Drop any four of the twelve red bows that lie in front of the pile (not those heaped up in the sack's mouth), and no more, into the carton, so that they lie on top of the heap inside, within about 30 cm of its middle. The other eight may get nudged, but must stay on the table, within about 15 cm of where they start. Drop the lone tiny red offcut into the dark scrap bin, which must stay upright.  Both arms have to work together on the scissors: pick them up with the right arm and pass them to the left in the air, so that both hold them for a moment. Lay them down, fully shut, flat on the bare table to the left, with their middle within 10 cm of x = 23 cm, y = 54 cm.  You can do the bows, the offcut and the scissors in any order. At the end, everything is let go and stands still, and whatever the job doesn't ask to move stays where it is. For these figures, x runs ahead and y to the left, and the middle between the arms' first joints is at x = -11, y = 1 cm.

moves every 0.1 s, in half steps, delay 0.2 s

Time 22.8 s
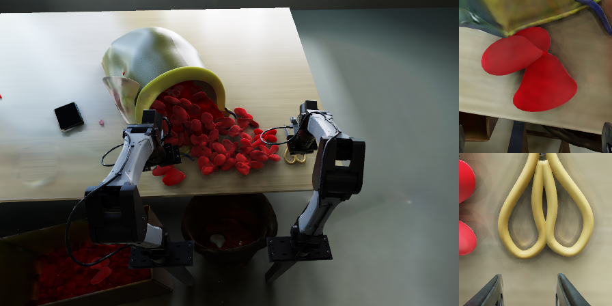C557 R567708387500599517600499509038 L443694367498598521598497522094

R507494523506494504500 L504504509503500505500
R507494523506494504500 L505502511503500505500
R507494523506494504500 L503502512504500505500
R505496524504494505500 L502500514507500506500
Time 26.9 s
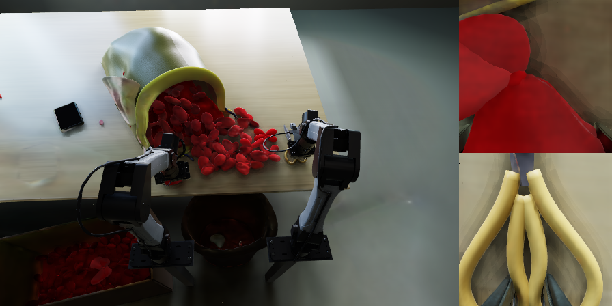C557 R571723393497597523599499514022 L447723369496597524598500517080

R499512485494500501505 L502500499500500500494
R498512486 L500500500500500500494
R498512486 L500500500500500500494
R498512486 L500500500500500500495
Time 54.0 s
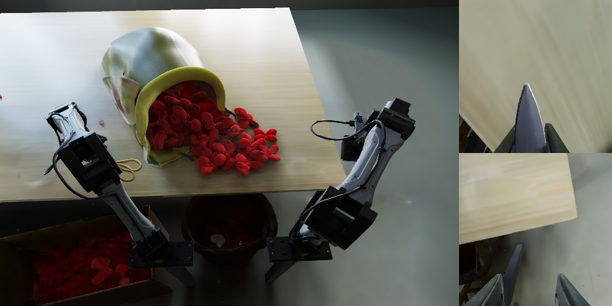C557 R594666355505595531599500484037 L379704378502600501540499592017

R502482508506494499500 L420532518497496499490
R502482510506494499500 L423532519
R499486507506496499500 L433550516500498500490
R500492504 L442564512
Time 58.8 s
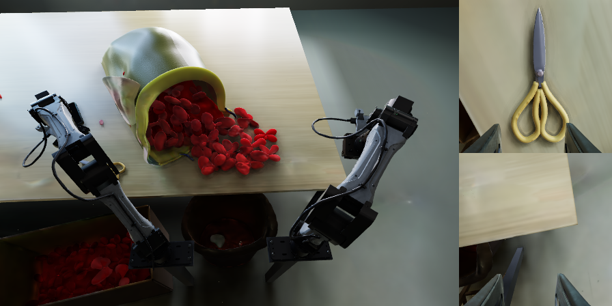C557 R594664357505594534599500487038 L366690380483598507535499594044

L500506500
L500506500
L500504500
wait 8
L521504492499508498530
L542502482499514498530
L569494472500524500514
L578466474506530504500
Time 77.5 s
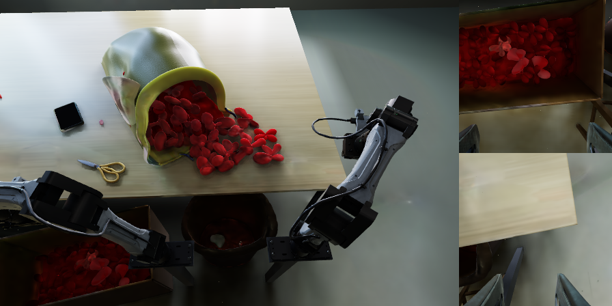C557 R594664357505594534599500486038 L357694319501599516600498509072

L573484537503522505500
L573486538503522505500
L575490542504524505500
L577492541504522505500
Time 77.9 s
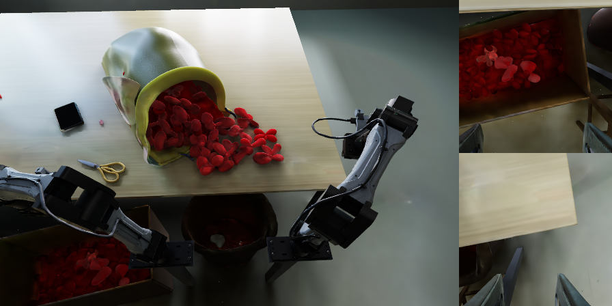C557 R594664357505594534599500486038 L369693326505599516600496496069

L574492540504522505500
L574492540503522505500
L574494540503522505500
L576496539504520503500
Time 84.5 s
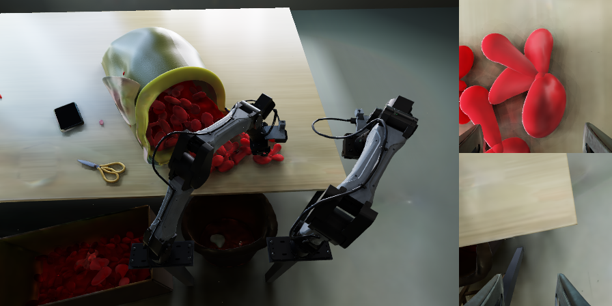C557 R594664357505594534599500486038 L537702389537593509498511401068

L495590494492504511500
L491590491492504511500
L490574494494502510500
L489556492495502509500
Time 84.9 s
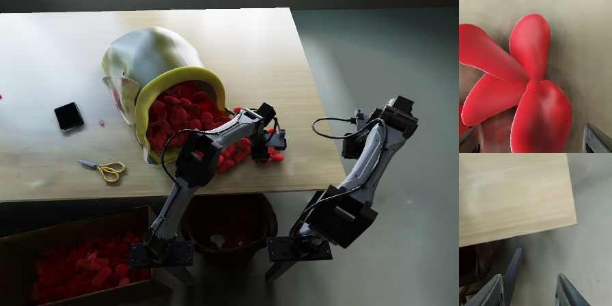C557 R594664357505594534599500486038 L538715389533594505495507400068

L490536494498502505495
L492522497500500504495
L491518495500500504494
L491518495500500504494
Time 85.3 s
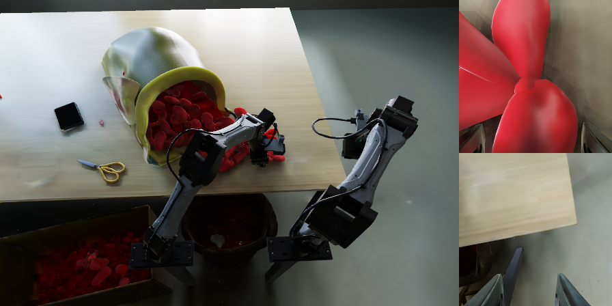C557 R594664357505594534599500486038 L538722389531595503493505400065

L491518495500500504494
L489518496500500504494
L490514498499500503494
L493510499499500503494
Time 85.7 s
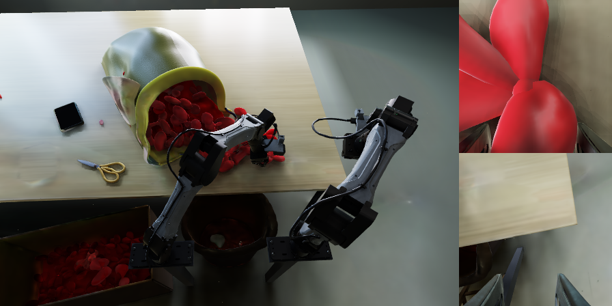C557 R594664357505594534599500486038 L538722388531595502493505400057

L494508501499500503494
L494508501499498503494
L494506501501498502494
L494506501501498502494
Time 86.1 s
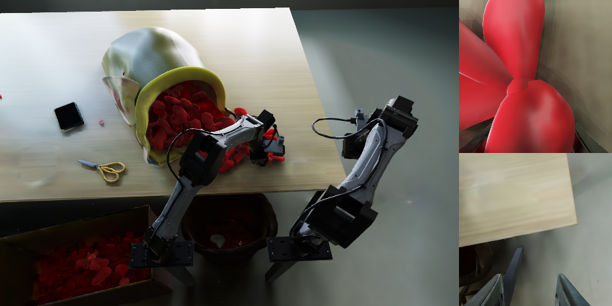C557 R594664357505594534599500486038 L538723388531595502492504400049

L494506501499498503494
L494506501500498504494
L493506503500498504494
L493506503502498504494
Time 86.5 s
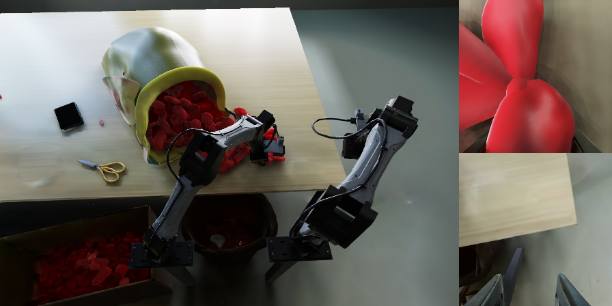C557 R594664357505594534599500486038 L538723388531595502492504400044

L495506503501498502495
L494506501499498503507
L495482503503498501500
L495458503505496497500
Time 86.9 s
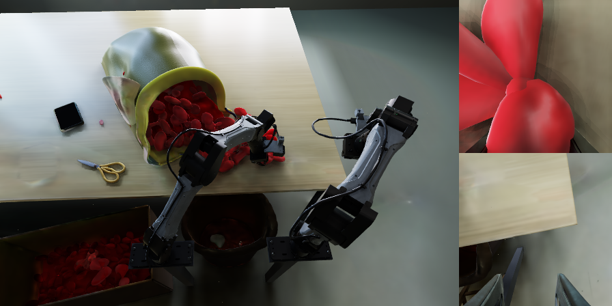C557 R594664357505594534599500486038 L538723388531595502492504400042

L494412501508494494500
L494368501512492488500
L481334489510488489500
L490350494509488487500
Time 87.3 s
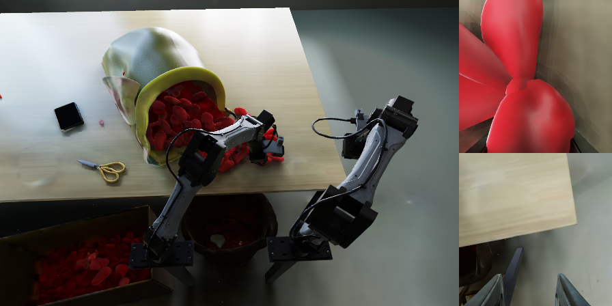C557 R594664357505594534599500486038 L536722387529596502493504400042

L479352483506484490500
L460362468498478496500
L445350458496474500500
L470364479503478492500
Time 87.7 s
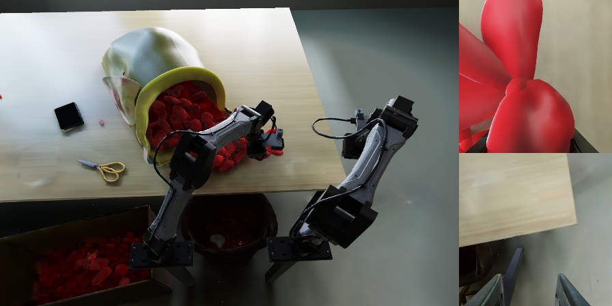C557 R594664357505594534599500486038 L531706383527596503498503400042

L482376491507480488500
L480392490505482491500
L482412491503486492500
L495420504509490487500
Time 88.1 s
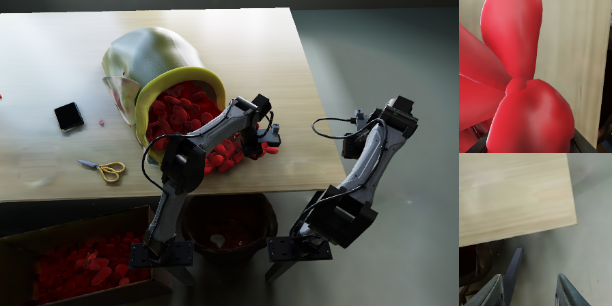C557 R594664357505594534599500486038 L525695377522598500506498400042

L502428510511492486500
L502434508511492486500
L502434508511494486500
L501436506509494487500
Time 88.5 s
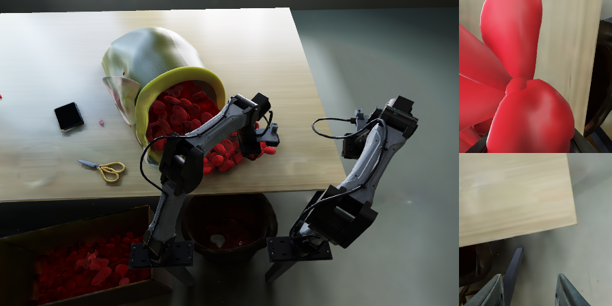C557 R594664357505594534599500486038 L523692375520598499509497400042

L501444506509496487500
L502464504505498491500
L502488499
L503504496
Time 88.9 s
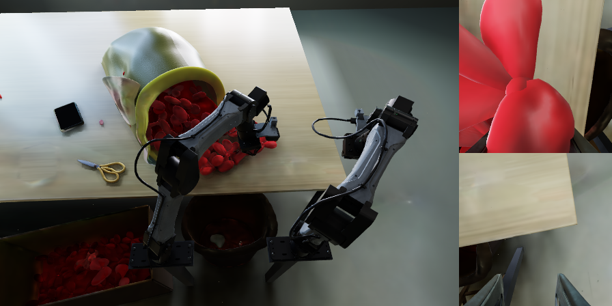C557 R594664357505594534599500486038 L523685377525597504511502401042

L503508496
L503508496
L501508497
L500508500
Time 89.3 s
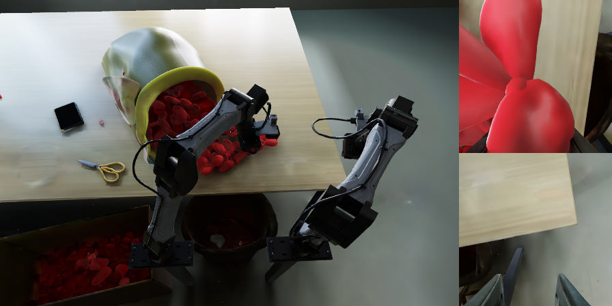C557 R594664357505594534599500486038 L523683377526596505511502401042

L500508500
L500508500
L500508500
L500506500
L500506500
L500506500
L500506500
L500506500
L500506500
L500506500
L500506500
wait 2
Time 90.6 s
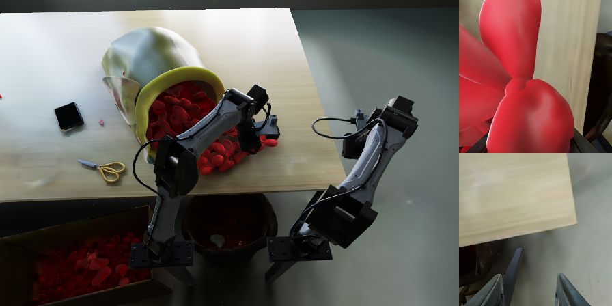C557 R594664357505594534599500486038 L523684376526596504511501401042

hold
L470502497501490502500
L441502492499480503500
L427494490501474502500
L420468494507470497500
L417458493511470495500
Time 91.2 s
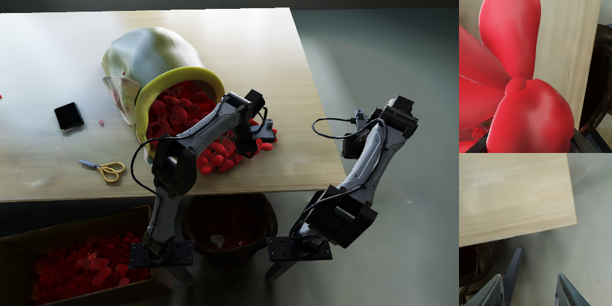C557 R594664357505594534599500486038 L518689375523597500516497401042

L412464491510468498500
L410474492509468500500
L409480490507468501500
L411480489507468501500
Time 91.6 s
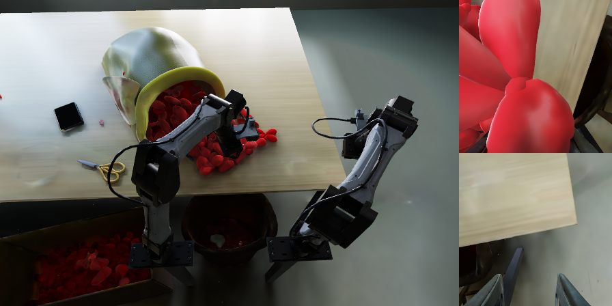C557 R594664357505594534599500486038 L505686373523597505531497405042

L411480489507468501500
L412480491509468500500
L412482491509468500500
L411482489508468503500
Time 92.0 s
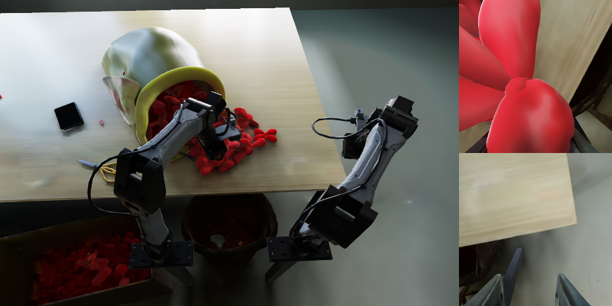C557 R594664357505594534599500486038 L490686371521598508547497412042

L411484489508468503500
L410486487506468504500
L409488485505470502500
L408488484504470503500
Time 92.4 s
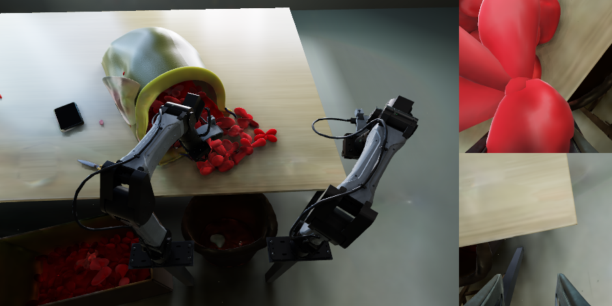C557 R594664357505594534599500486038 L476685370519598512561498421042

L411490480504472503500
L412492477502472504500
L412492477502472504500
L414492477503474505500
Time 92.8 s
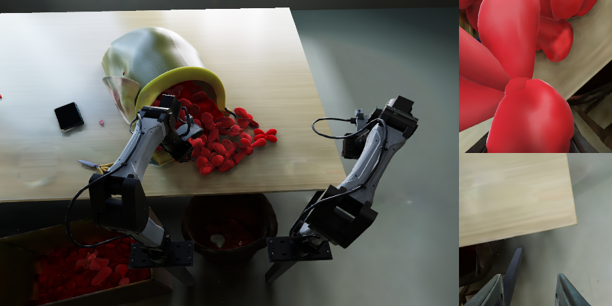C557 R594664357505594534599500486038 L461684369516598515575498434042

L414492477503476505500
L414492477503476505500
L414492477503476505500
L416494476502478504500
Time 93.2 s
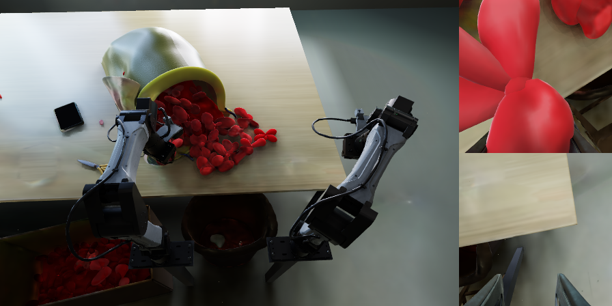C557 R594664357505594534599500486038 L446684367513598517586498448042

L415494474502478504500
L419494474502478504500
L422494475502478504500
L423494472499478503500
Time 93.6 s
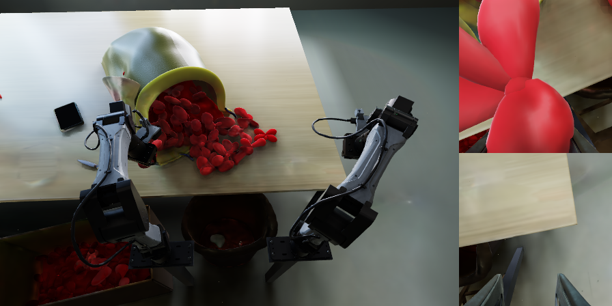C557 R594664357505594534599500486038 L431684364509598518593498464042

L422496475499480503500
L422498475501480502500
L420494476502482504500
L421492478504482505500
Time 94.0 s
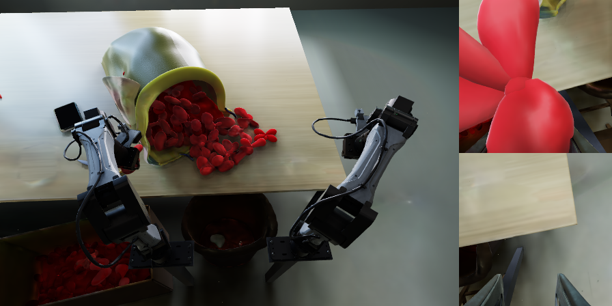C557 R594664357505594534599500486038 L417685359506598517598497479042

L422494475504484505500
L422496470504484505500
L423496472504484505500
L424496470505486506500
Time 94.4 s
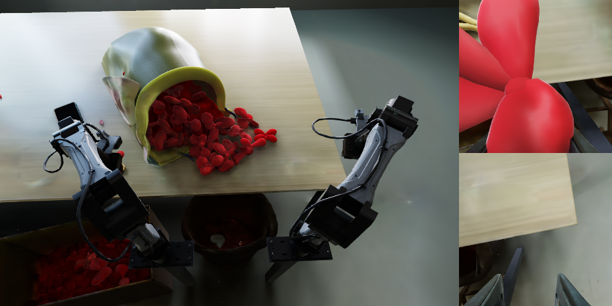C557 R594664357505594534599500486038 L404686353504599516600497493042

L423496468505486506500
L424498465505488506500
L424498465505488506500
L426500464505488506500
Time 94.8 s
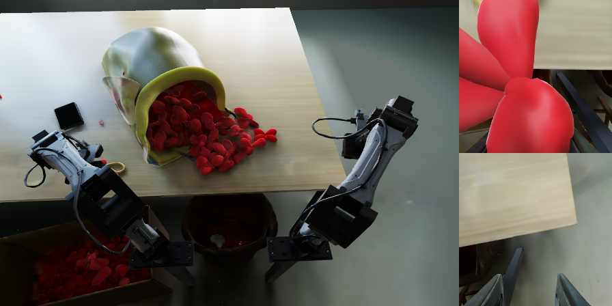C557 R594664357505594534599500486038 L392688346503599516600496506042

L426498464505488506500
L425500462503488507500
L422500462503488507500
L422500462503488507500
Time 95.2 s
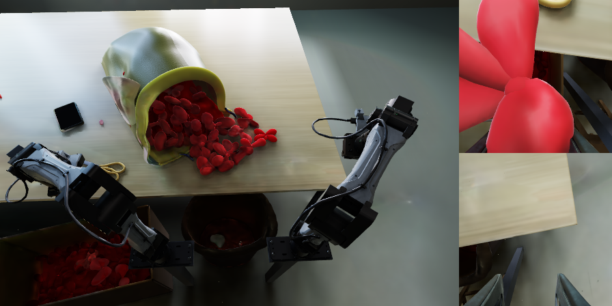C557 R594664357505594534599500486038 L380690338501599516599496517042

L421500460503488507500
L421500460503488507500
L424500461503488507500
L423500459502488508500
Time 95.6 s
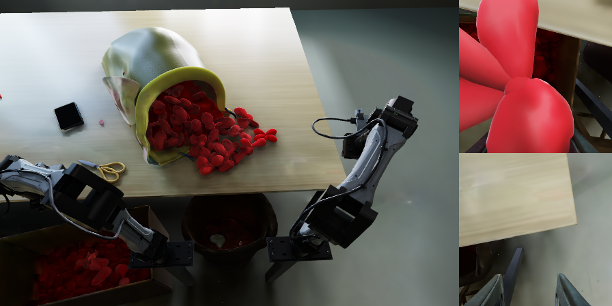C557 R594664357505594534599500486038 L368693330500599515596496527042

L421500460502486508500
L420500458502486508500
L420502456501486506500
L421502455501486506500
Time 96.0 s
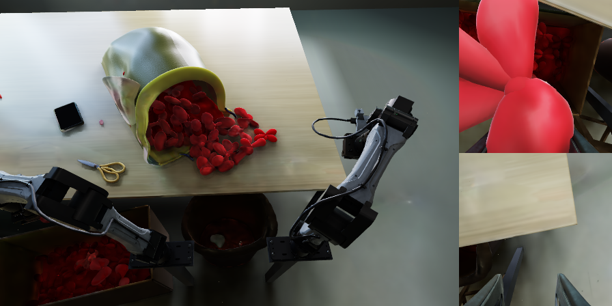C557 R594664357505594534599500486038 L357695322498599515593496536042

L426504455500486504500
L429504454500484504500
L427504453499484503500
L432502455499484503500
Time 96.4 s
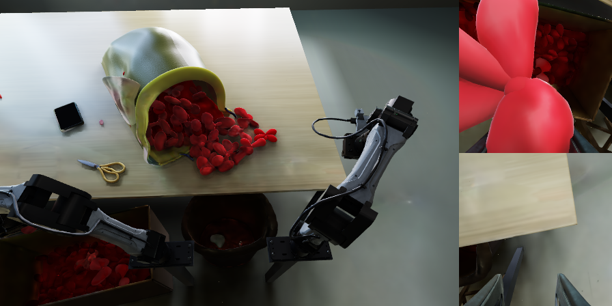C557 R594664357505594534599500486038 L344697315495599515589498545042

L452500468499488503500
L460498472499490503500
L464496475499490503500
L465496477499490503500
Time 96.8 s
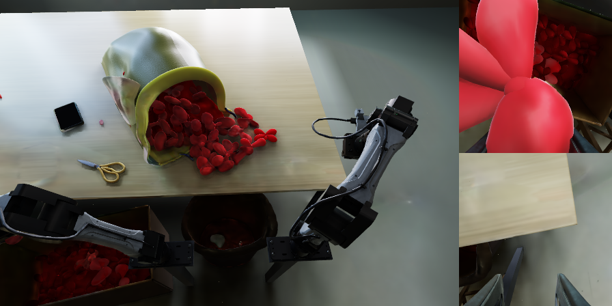C557 R594664357505594534599500486038 L334699308494599515586498551042

L479496483498492501522
L488492493499496503522
L497466499499496503512
L503442505
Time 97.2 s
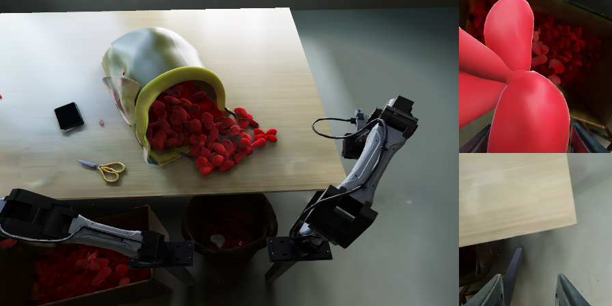C557 R594664357505594534599500486038 L330700305493599515584498554057

L497448504498498505500
L491470504499498507500
L496488502
L499488503
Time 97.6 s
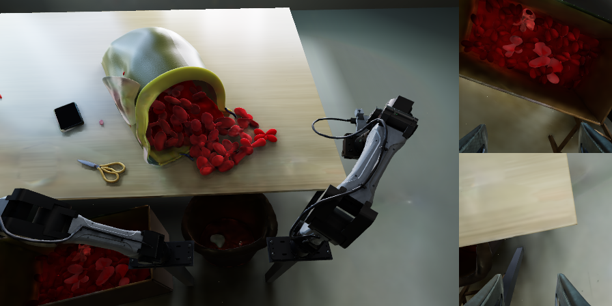C557 R594664357505594534599500486038 L330694305493599515583498555063

L499488503
L499488503
L498488501
L498490501
